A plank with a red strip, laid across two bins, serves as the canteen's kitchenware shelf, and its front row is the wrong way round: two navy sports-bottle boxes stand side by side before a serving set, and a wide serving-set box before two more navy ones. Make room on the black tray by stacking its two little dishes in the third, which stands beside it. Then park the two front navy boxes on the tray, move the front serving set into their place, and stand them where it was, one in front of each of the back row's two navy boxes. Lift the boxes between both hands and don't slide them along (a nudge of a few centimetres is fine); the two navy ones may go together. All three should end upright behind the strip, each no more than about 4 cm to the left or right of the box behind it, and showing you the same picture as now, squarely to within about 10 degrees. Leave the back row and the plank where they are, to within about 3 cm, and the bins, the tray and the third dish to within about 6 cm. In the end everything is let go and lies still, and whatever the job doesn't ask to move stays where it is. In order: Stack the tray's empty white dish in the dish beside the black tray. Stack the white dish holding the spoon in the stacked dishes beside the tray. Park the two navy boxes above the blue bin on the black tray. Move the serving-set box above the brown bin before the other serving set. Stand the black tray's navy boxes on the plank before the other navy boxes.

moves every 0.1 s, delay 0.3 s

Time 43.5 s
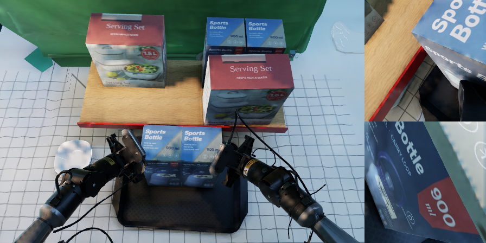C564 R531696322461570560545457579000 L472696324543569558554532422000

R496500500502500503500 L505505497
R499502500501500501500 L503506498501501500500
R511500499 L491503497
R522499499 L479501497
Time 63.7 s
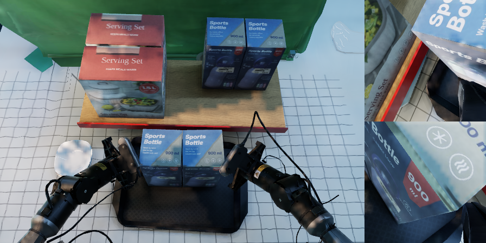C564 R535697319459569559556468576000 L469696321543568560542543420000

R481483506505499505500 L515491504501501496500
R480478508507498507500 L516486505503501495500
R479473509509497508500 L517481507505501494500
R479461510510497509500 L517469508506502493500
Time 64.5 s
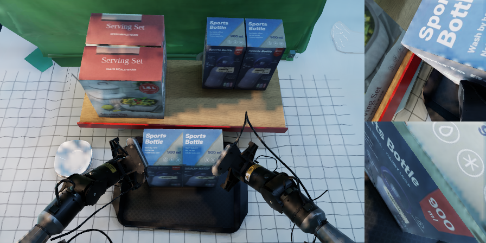C564 R531698319460570559557468576000 L473696321543568559543542420000

R502413503517497511500 L543422498511505490500
R496429503515497511500 L537439497509505490500
R498431504515497510500 L540441498508505490500
R503430504514497510500 L546440499508506490500
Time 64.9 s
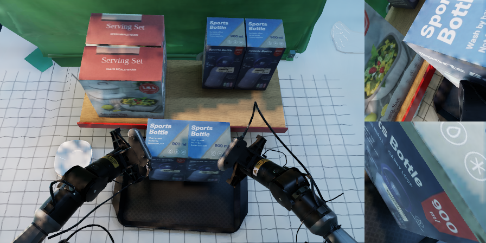C564 R535686320462569562558466574000 L477682323544565563542547422000

R511427509515497509500 L557436505509507490500
R516427513516496509500 L563436511511508489500
R506442510514496509500 L552452508509507489500
R503453512513494508500 L552463509508507490500
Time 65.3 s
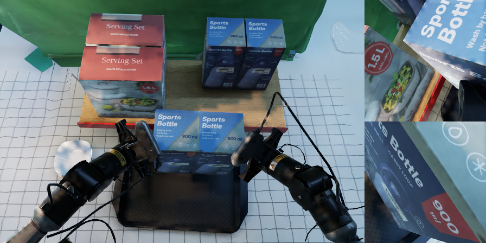C564 R542673321462565566558462572000 L484668324544561566542551425000

R503462515510494508500 L554469513507508491500
R504466516509493507500 L557470515507508491500
R503470519509493507500 L560472517507508490500
R502474521508492507500 L562472518508509490500
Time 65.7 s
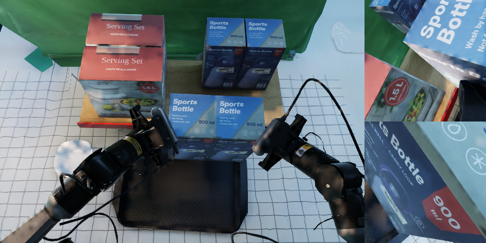C564 R553661327461558572559456567000 L494659330545557569542555427000

R500477520507491506500 L560473516508509490500
R497478522506491506500 L560473518509509489500
R495479524506490506500 L559471521509509489500
R490480521505490506500 L555469518510509489500
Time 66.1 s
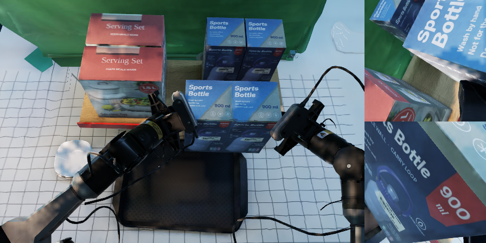C564 R561659335462554575560452564000 L503659338544557569541555428000

R483481523504489506500 L550468522510509489500
R478482527504489506500 L547469525509509489500
R473482522503489506500 L543469520508509488500
R468483524503488506500 L540471520508509488500
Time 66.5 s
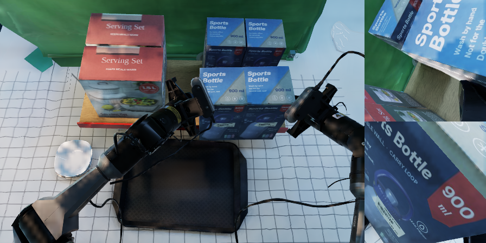C564 R571658347463551578561450562000 L513660349544556570541557429000

R464484527503488506500 L538472522507509488500
R462483520503488505500 L536471515507509489500
R460492511502488505500 L534479507507508489500
R459500504502488505500 L534486499507508489500
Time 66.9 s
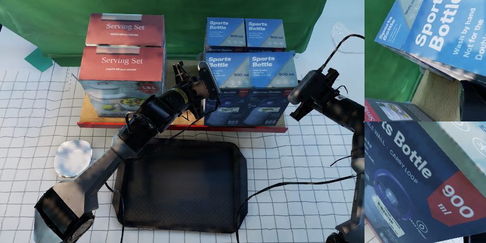C564 R574659359463550578561450561000 L516660362545555571541558429000

R460505499502488505500 L535490494508508489500
R461509495502489505500 L536493491508508489500
R461509492501489506500 L536492489508508489500
R460506491501488506500 L535488488508508489500
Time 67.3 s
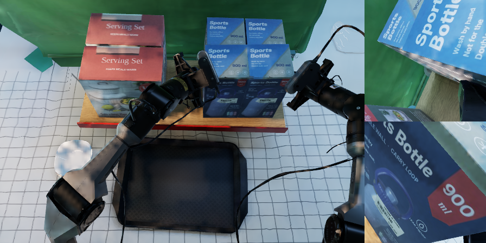C564 R574662365463550578560449562000 L516663368544555571540558429000

R459502490500487506500 L534486487507507490500
R458501488499487505500 L532487486505507491500
R461503488497487505500 L527494487502506494500
R465506488496488504500 L522500488500505496500
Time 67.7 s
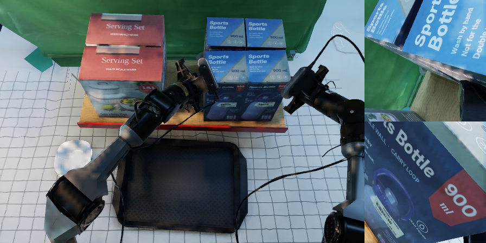C564 R575669367464550579561448560000 L517671369546554571540558429000

R470509489496489503500 L516506490499504498500
R475514491495491502500 L511513492498502500500
R482512493496493501500 L504513495498501501500
R489508496497496501500 L497512499497499502500
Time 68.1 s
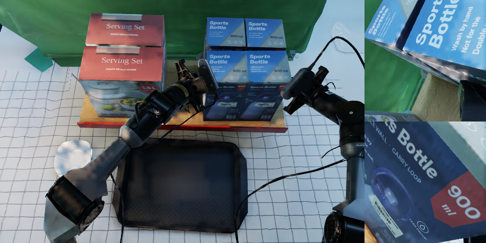C564 R575670367465550579561448560000 L517671369546553571540559430000

R503507497497495501500 L491509499497499503500
R517505498498494501500 L485505498498498502500
R519503498498494501500 L483503499498497502500
R513497490499496500500 L485496491
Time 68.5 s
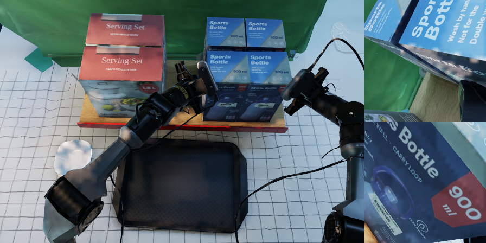C564 R576671366465551579561448560000 L517672369546554571540558430000

R506491482 L489491482
R501489475 L491490475
R499489471 L494491473
R499490473 L497493475
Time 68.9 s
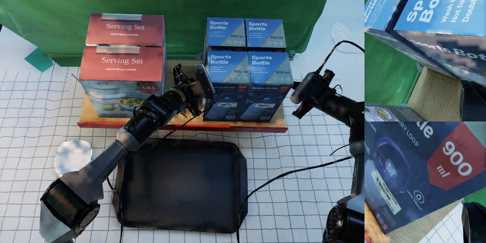C564 R581673364460553575558450565000 L514673367544555570541558429000

R499492477 L496494480
R499494481 L496496484
R499497487 L496498489
R499497489 L496498491
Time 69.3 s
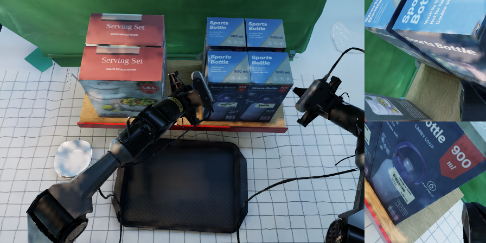C564 R581670356460552576558450565000 L513670359544555571541558430000

R500497490 L496498491
R500496489 L496498491
R500496488 L496498490
R499497488 L496498490
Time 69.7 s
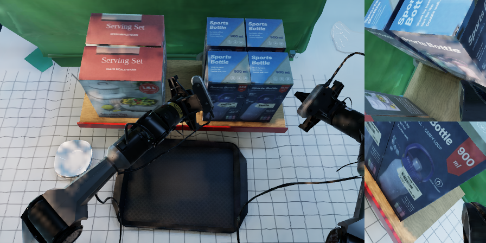C564 R581668353460552576558450565000 L512669355544555571542558430000

R499497490 L497498492
R499498493 L497499495
R499499495 L497500497
R499499496 L496501499
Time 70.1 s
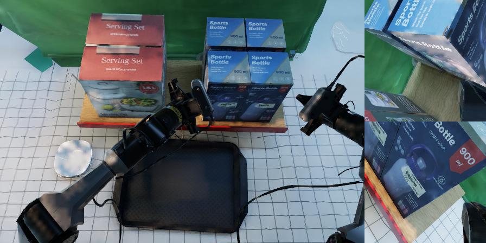C564 R581667350460552576558450565000 L512668352544555571541558430000

R499500497 L496501499
R500500497 L496500499
R500499497 L496500499
R500499498 L497500499
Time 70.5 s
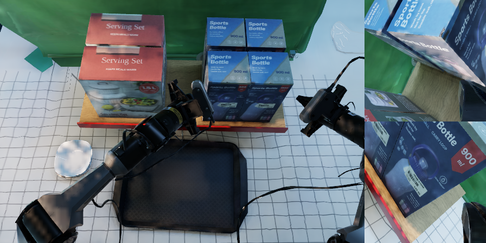C564 R581667349460552576558450565000 L512668351544555571541558430000

hold
hold
hold
hold
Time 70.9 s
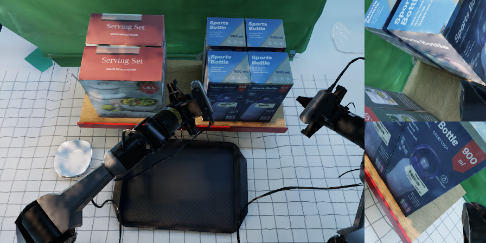C564 R581667348460552575557450565000 L511668351543555571541558430000

hold
R500500493500501502540 L500500493500501500540
R500500487499502503540 L500500488500500500540
R499500485499502503540 L501500485500500500540
R498499489499501503538 L501499489500500500538
R499499491499501503525 L500500491500500500524
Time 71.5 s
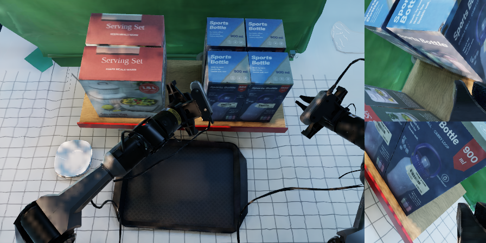C564 R581667347460552575558451565021 L511668350543556571541558429022

R499499492499502503510 L500500491500500500509
R499499492499502503500 L501501491
R499499492499502504500 L501500491
R499499492499502504500 L501500491
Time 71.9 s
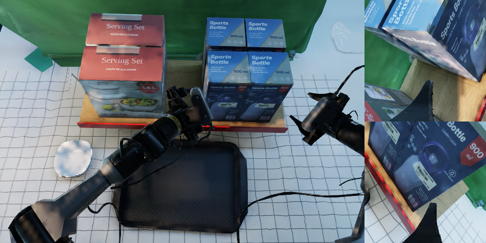C564 R581667343460552575559452565069 L511668346543556571541558430069

R499499494499501503500 L500500493
R499499497 L500500496
hold
hold
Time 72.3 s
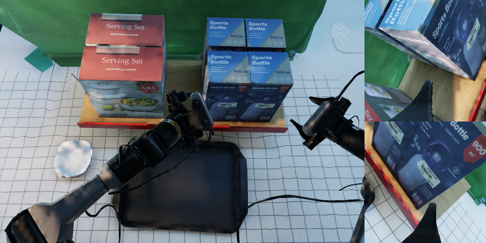C564 R581667340461553575561453564069 L511667343543555571541558430069

hold
hold
hold
hold
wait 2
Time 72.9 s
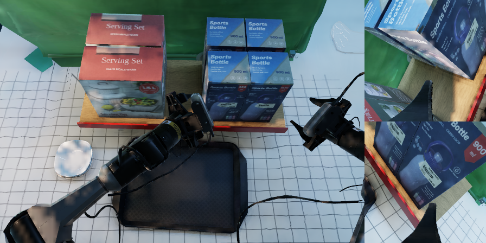C564 R581667339460552575561454564069 L511667342543555571541558430069

hold
hold
hold
hold
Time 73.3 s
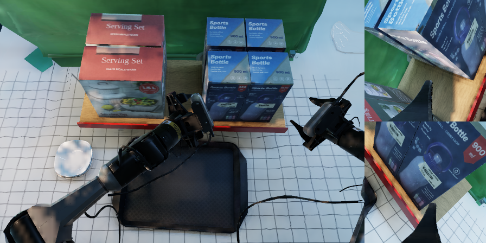C564 R581667339460552576562455564069 L511667342543555571541558430069

hold
hold
hold
hold
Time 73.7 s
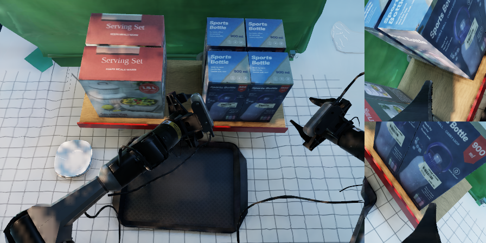C564 R581667339460552576562455564069 L511667342543556571541558430069

done
